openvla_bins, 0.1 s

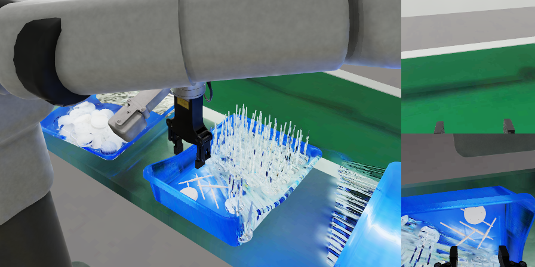R -21 35 787, 0 78 62, -72 -43 54, 48. L -170 -255 1180, 67 -16 72, 70 45 -55, 70. Camera 634, 1 -79 -62

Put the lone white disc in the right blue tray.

done
